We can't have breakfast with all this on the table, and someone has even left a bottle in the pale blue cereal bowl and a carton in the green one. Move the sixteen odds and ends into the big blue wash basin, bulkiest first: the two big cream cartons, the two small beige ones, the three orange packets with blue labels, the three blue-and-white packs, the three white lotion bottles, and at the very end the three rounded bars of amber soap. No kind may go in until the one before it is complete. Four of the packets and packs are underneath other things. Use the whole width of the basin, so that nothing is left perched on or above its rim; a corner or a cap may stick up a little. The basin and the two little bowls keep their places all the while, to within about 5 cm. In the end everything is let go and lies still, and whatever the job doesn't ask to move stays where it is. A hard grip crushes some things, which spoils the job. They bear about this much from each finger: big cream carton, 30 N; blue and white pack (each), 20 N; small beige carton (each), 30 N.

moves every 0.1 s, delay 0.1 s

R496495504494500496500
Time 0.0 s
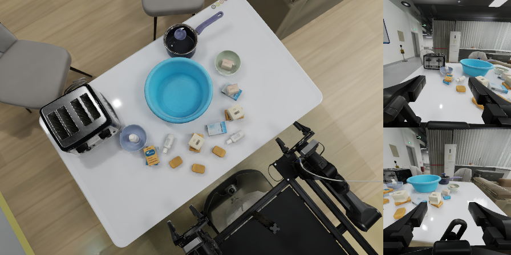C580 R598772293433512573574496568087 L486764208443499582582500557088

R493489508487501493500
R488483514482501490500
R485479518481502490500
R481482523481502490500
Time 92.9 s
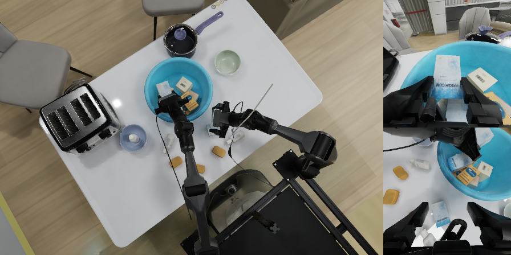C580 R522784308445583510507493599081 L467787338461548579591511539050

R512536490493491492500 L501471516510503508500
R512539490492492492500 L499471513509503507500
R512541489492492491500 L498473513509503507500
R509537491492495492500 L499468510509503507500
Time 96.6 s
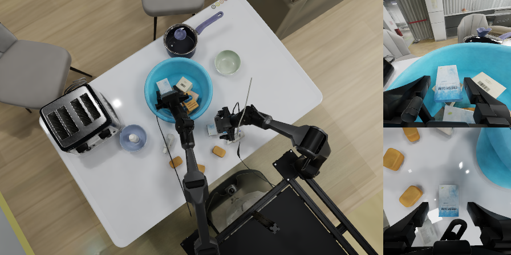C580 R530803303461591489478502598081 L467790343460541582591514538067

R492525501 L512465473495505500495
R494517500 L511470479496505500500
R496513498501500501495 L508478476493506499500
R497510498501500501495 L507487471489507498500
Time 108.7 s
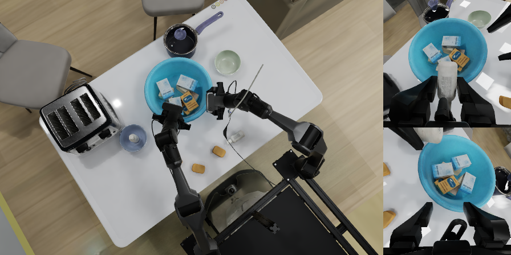C580 R517775326447584515494479598063 L478769312506581559595514472036

R522526476494491491500 L501507535510498501500
R522528475494491491500 L499507525509498501500
R525531471493490490500 L497505521509498501500
R530535465492488489500 L495506524510498502500
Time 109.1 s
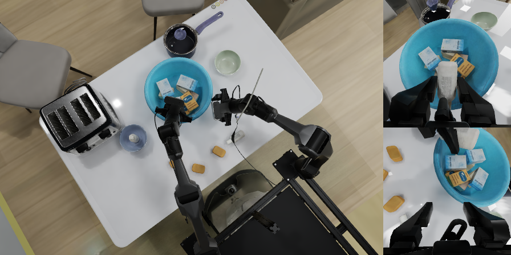C580 R524779319452587508481480596063 L479777321506578562596513474036

R522530472493491491500 L497502520509499502500
R522530471493491490500 L497500517508500502500
R525532468492489489500 L498497515508500502500
R530536462491487488500 L497497516509500502500
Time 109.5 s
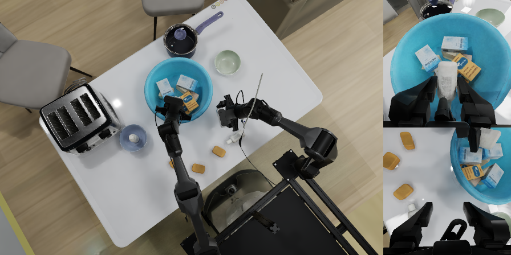C580 R531783312456590503470483594063 L479784324506578563596513475036

R524532468492490489500 L497493514509499503500
R525532467491490489500 L497492513508499503500
R527533465491490488500 L497491512507499503500
R529535464491489488500 L498489512507500503500
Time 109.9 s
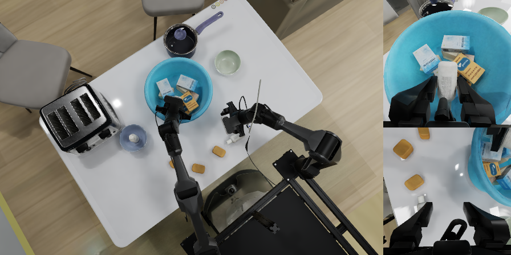C580 R537787305461592497459486590063 L478788325506577564596513475036

R527533466491490488500 L498487512508500503500
R525530469491492489500 L498487511507500503500
R522528473491493489500 L499487510507500503500
R520527475491494490500 L499487510507499502500
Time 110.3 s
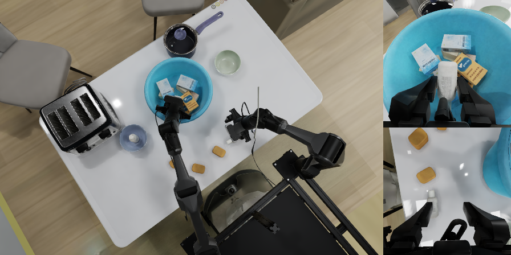C580 R542791299467594493450489586063 L478789326506577564596513475036

R518526477491495490500 L499487509507499502500
R518525477491496490500 L499487510507499502500
R518524478491496490500 L499486510507500503500
R518524479491497490500 L499485510507500503500
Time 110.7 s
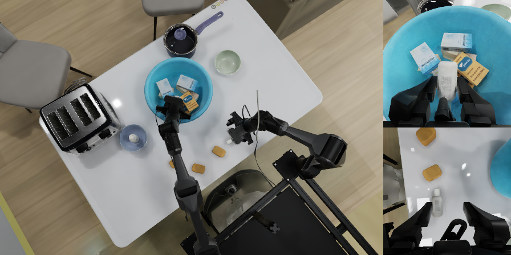C580 R544792296469595491446490583063 L478791326506577564596513475036

R518524479491496490500 L499484510507500503500
R517524480491497490500 L499484509507500503500
R516523481491497491500 L499484509507500503514
R514521483491498491500 L499484508507500503513
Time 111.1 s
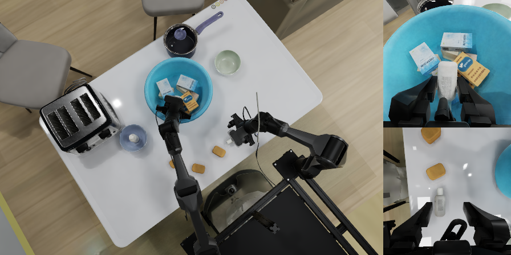C580 R546793295471595490443492582063 L478791327506577564596513475038

R513520484492499491500 L499483508507499502509
R513520485492499491500 L499483508507499502500
R513520485491500491500 L499483507506499502500
R511518487492500492500 L499487505504500502500
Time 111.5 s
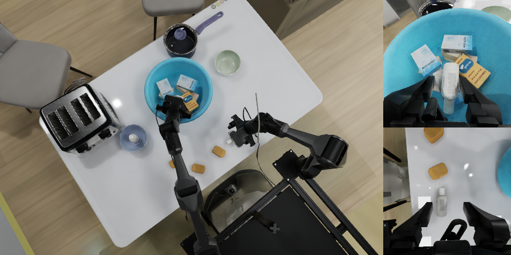C580 R547794293472595488442493581063 L478790328505575566596515476049

R508514491494500494500 L499493502
R505509495497500496500 L499497501
R503504497
R501502499
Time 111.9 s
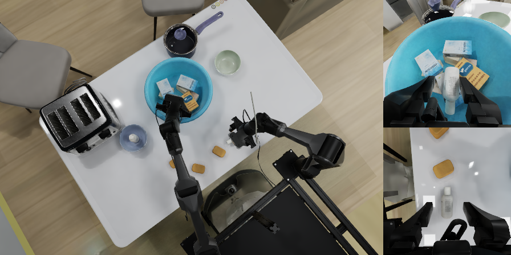C580 R549798291477596483442500582063 L478787329505573568596516476049

R501501500
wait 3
R501513502500502500500 L500490495
R502526503500503500500 L501481491
R500533502 L493474482499496499513
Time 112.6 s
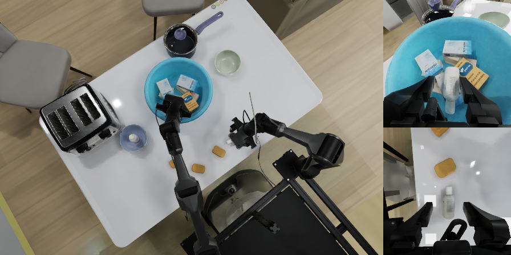C580 R550800290479596482442503582063 L478786329505573568596516476049

R495533503 L485471475498492497513
R493523503 L484479478497492497507
R494515502502500503494 L474487476496488496500
R495510502501500502494 L468496473494485495500
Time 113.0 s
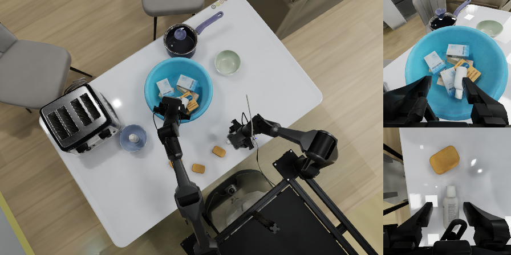C580 R550810290479596482445504583062 L476776323502573569597515481061

R496507501501499502492 L472502474493487495500
R497504502501499502488 L470504473493486495500
R497502502502499502489 L468505471493484494500
R497501502502499501495 L473507475493487495500
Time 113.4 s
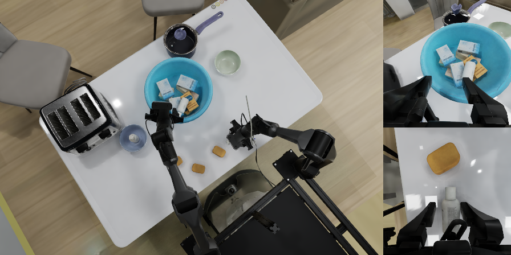C580 R549813290478596482445503584048 L467773316495575566599511495061

R498500502501499501488 L471509474493486494500
R498500502501499501494 L468511471492485494500
R498499502501499501488 L475512476493487495500
R498499502501499501488 L472514474493486495500
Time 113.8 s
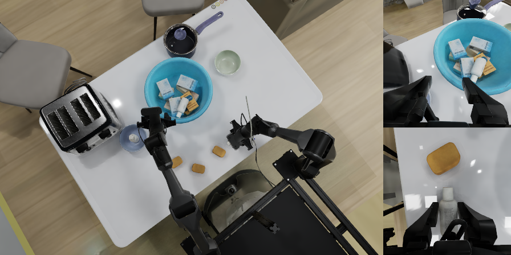C580 R549813290478596482445503583037 L458773309489578561599506510061

R498499502501500501488 L470515471492485495500
R498499502501500501494 L477514477493489496500
R498499501501500501494 L474515475493487496500
R499500501501500501494 L472516472493486496500
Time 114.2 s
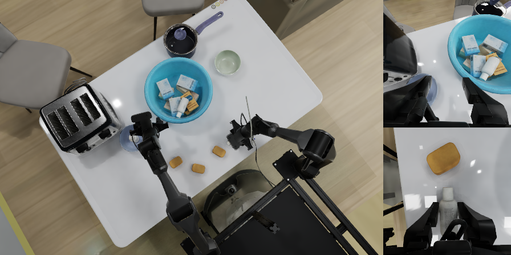C580 R549813290478596482445503583036 L450774303484581557597503523061

R499500501501500501504 L469517469492484495500
L466517467492483495500
R499488501 L468516468492484495500
R497476503501500501500 L471516469492485495500
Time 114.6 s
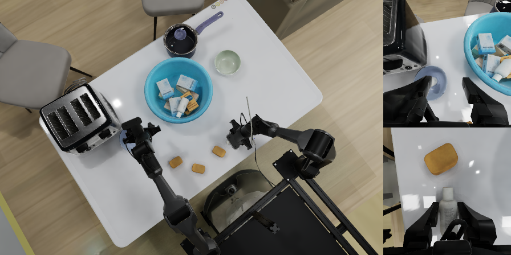C580 R548813291477596484445501583036 L441775296478583551593501538061

R493466508502501503500 L477515473493488496500
R492462510502501503500 L481515478494490496500
R493465510 L485514481494492497500
R496475508 L490514485494494497500
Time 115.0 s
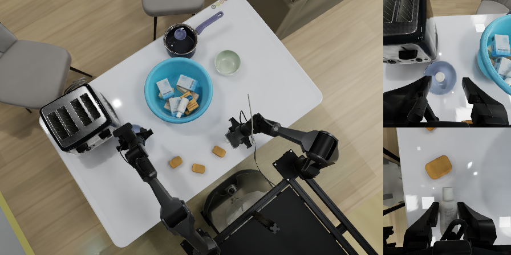C580 R546805292475595484444499583036 L434776290475585546587499549061

R496481510501502501500 L492514487494495498500
R495485512502503502500 L493514488494496498500
R494486513502504502500 L493515488494497498500
R494487512502504502500 L493516489494497498500
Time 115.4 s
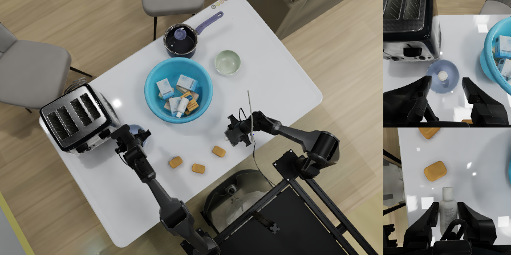C580 R544801294474595485445497583036 L432776288474586545586499552061

R495489511501503501500 L493516489494497498500
R495490511 L494517490494497498500
R495491511501503501500 L494517489494497498500
R496492510501503501500 L494517489494497498500
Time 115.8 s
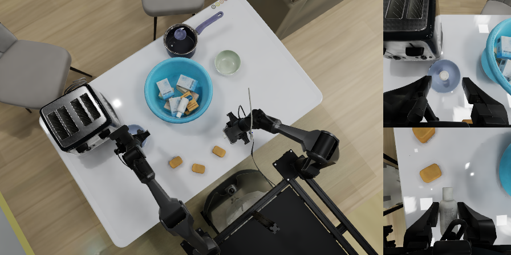C580 R542798297472595487446496584036 L431776288474586544585499553061

R497494508 L495517490494497498500
R499495507 L495517490494498498500
R500496505 L496517491494498498500
R500496505 L496517491494498498500
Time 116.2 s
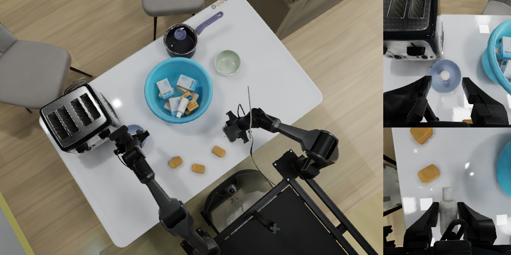C580 R541797298472595487447496585036 L431776287473586544584499554061

R500496505 L496516491494498498500
R500496504 L497514492495499498500
R500496504 L498508495497499499500
R500497502 L499503498
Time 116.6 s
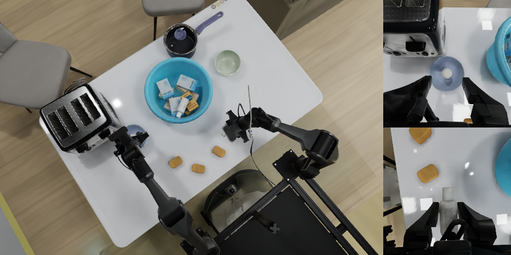C580 R541797298472595487447496585036 L430780285474588540584500555061

R500498501
hold
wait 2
R492488507501504503500 L500508502
R485476514501508505500 L500516504500499500500
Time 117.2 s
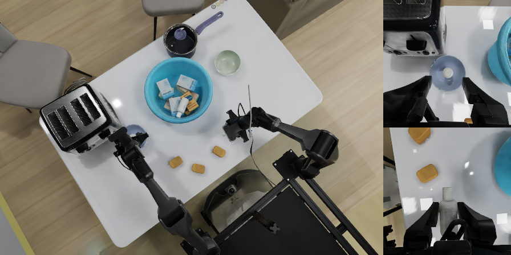C580 R541797299472595488448496585036 L430780285474588539583500555061

R481471517501510507500 L499520505
R478472519500512507500 L497526507
R476474521499514507500 L497528508
R474476522498514506500 L497528509
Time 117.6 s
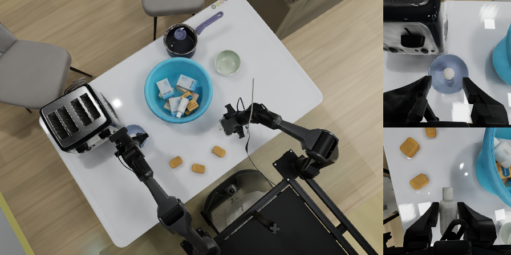C580 R535788304464593492458492591036 L429786285474589538582500557061

R473476524498515506500 L497525509
R472476525498515507500 L498522509
R473476524498515507500 L498518508
R472474524498515508500 L499513506502500501494
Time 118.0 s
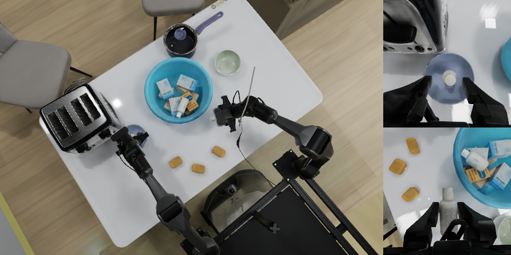C580 R526781312458591496474492596036 L428795287474589537582500557061

R471473525499516509500 L500509505501500501494
R472473524499515509500 L500506505501500501493
R471473526499515509500 L501504504501500501488
R469472528499516510500 L501501504502500501490
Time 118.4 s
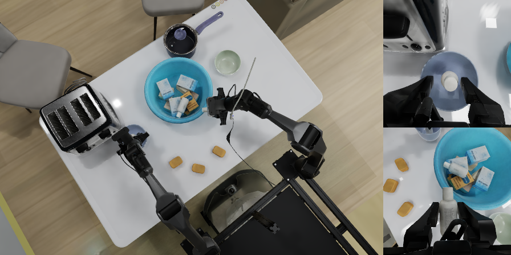C580 R518776319453588501491494599036 L427799287474589537582500557052

R471473526500515510500 L500499504502500501495
R469476528500516510500 L501499504501501501488
R467477529500517511500 L501498503501501501494
R471479525501514511500 L501498503501501501488
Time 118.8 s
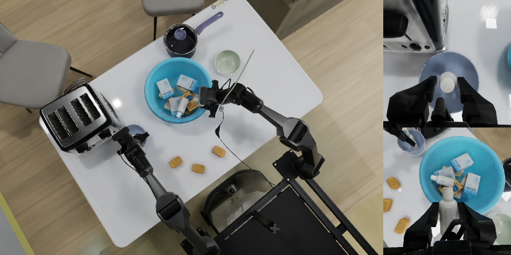C580 R509773328449586507509497600036 L427799288474589537582500557038

R475493522501513509500 L501498503501500501488
R477504520500511508500 L501498502501500500488
R476511520500512507500 L500498502501500500494
R481502514501508507500 L499499501501500500494
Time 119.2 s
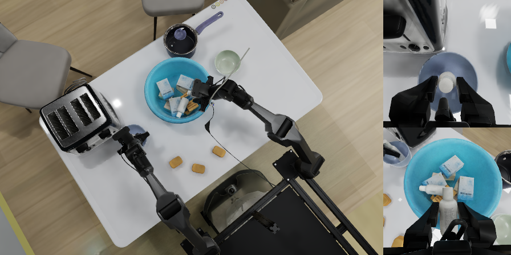C580 R502779334449585512524501597036 L428799288474589538582500557036

R484498513503507508500 L499499500501500500494
R485495512504506509500 L499499500501500500504
R484493512505505510500
R484494510505503509500
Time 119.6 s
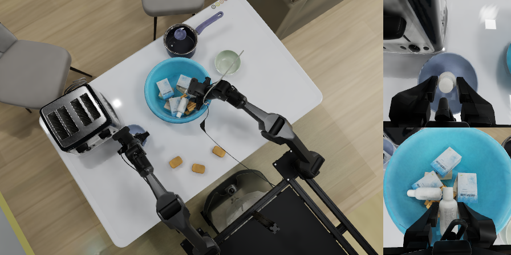C580 R499788338450585513532504595036 L427799289473588538582500557036

R486491507506501508500 L501486500501500500500
R488485506506501508500 L501474500502500501500
R489479505506501508500 L501474500
R489475504506500508514 L501471501
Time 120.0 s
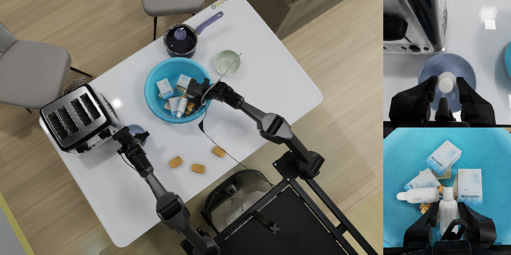C580 R498794339450585514533504594036 L428797289473588539582500557036

R490474504506500508514 L502472501
R490474504506500507509 L504475503
R490474504506500507500 L506477505501500502500
R490474503506500507500 L506480506502500502500
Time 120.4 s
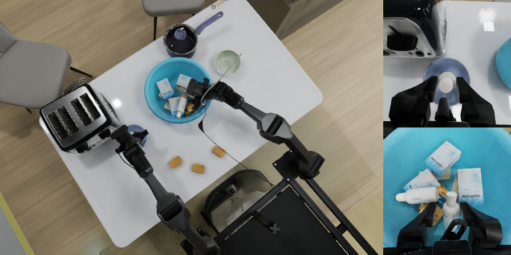C580 R498794339449585515534504594049 L428790290473587540582500557036

R493477503505500506500 L506485505502500502500
R495481502504500505500 L505485504502500503500
R497485500503500503500 L504484504502500503500
R499493500 L503484504502500503500
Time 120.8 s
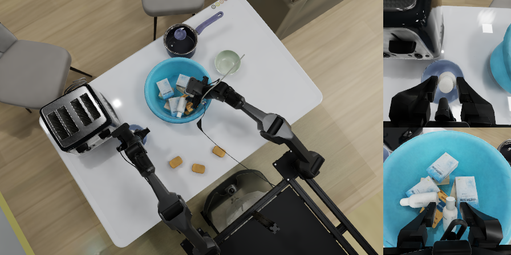C580 R496789340445581518534502594049 L430787291472587542582499557036

L502485505503500503500
R500502500 L501486505503500503500
R500502500 L500487504502500503500
R501502500 L499489502502500503500
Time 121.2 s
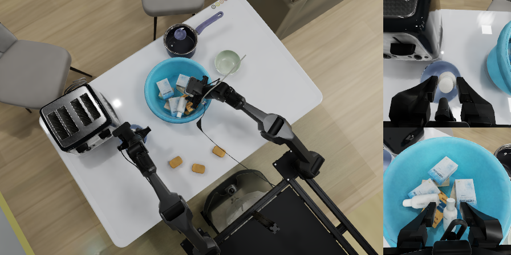C580 R495788340444581519534501594049 L431785292471586543582499557036

L499490502
L499491502
L499492501
L499493501
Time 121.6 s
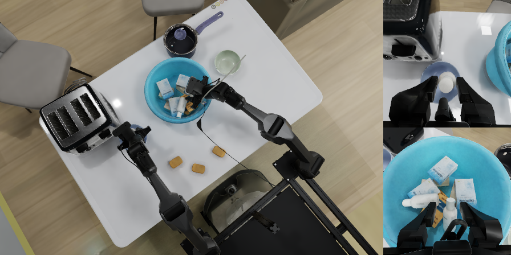C580 R496788340445581519534501594049 L431784293471585543582499557036

L499495501
hold
hold
hold
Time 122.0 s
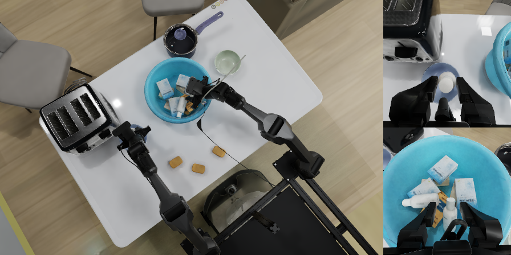C580 R496788340445581519534501594049 L431783293470585544582500557036

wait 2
R503489499 L509491508503505501500
R507479497 L517482516506510502500
R515471486499501499519 L527474524510515504500
R521467476499501497519 L533470528512518504500
R524476467498502496510 L532474527511518504500
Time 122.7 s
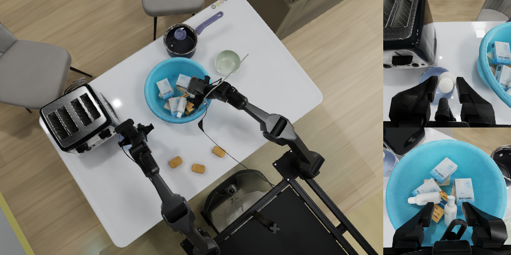C580 R498782338445582519534502594062 L435777298472580552587499549036

R523488462498502495500 L529477525510516503500
R522498462498502495500 L526481521509514503500
R520505464499502495500 L526483521509513502500
R520510465499503495500 L526483522510513502500
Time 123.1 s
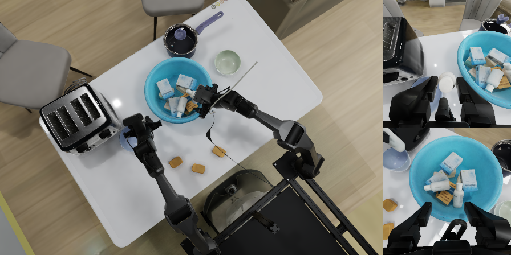C580 R506776325450585518536502593067 L444770305478573564595499532036

R519513466499503495500 L526484523510513502500
R519518466498503495500 L528488525510513502500
R518522466498502495500 L529492526510513502500
R517525468498502495500 L529494526510512502500
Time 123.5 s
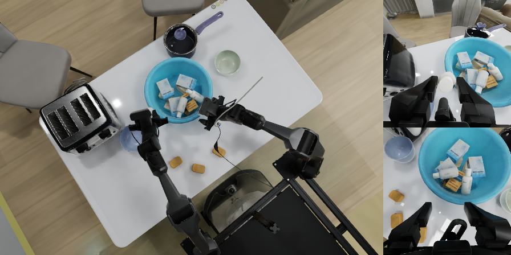C580 R513777313454587518539502592067 L452766312486567573598500518036

R516528469498502495500 L529503528510513502500
R516529469499502495500 L530511529509513501500
R516529471499502494500 L529517528509512501500
R516530470499502494500 L527519526508511500500
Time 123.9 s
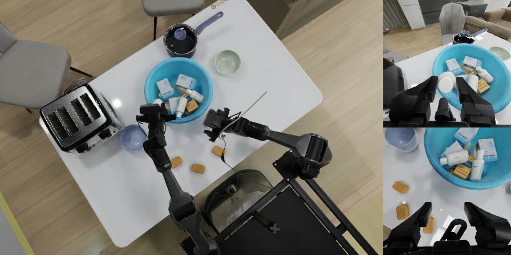C580 R519782301457588517542503591067 L461765320495559581600504504036

R516532469498502494500 L524519525508510500500
R516531471498501494500 L521517522507508499500
R517532471499501493500 L517517519506506499500
R518533471499501493500 L514516516505505498500
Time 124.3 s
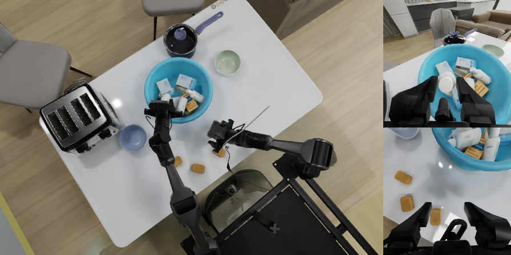C580 R524788290459590516544504590067 L468772327503554584599507492036

R516532473499501493500 L511513513504504498500
R515531476499501493500 L507510509503502497500
R514529480500501493500 L505507507503501497500
R514527483500500493500 L504504506503501497500
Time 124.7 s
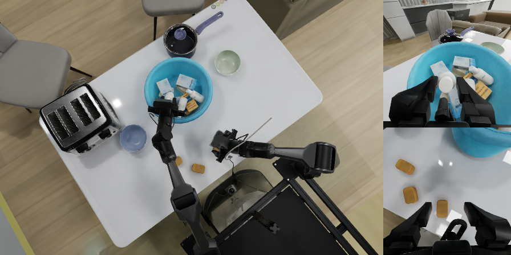C580 R529793280462591515546504589067 L471778330505552585599509489036

R512525487500500493500 L504504505502500496500
R510521493501499493500 L504503503502500496500
R509520494501499493500 L504501503502500496500
R509520495501499493500 L504500502502501496500
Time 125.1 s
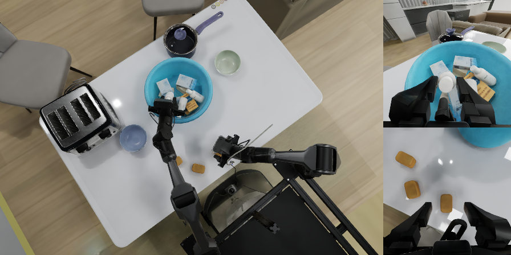C580 R531796275463592514547505588067 L471780331505551586599509489036

R509521495501499493500 L504502502501501496500
R510521495502499493500 L505503502501501496500
R510521496502499493500 L504503502501501496500
R509521496502499493500 L504501502501500496500
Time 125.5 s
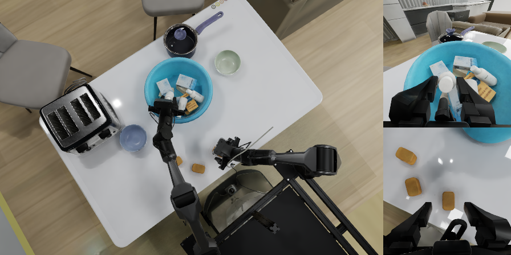C580 R532797273463592514547505588067 L471780331505551586599509489036

R509520497502499493500 L504501501501500496500
R508518499502499494500 L504500501501500496514
R507517502502499494500 L505500501501501496514
R506516503502499494500 L505500501501501496509
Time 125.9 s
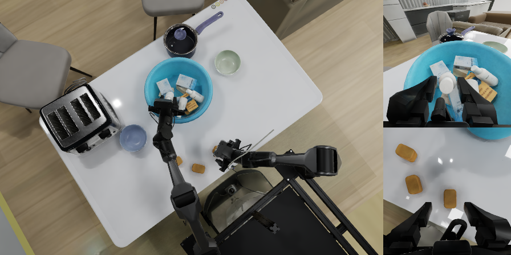C580 R533798271464592514547505588067 L471781332505550586599510489044

R506517503502499493500 L505500501500501496500
R507517503502499493500 L505501500500501496500
R506516503502499493500 L504502500500501497500
R506513502501499494500 L503503500
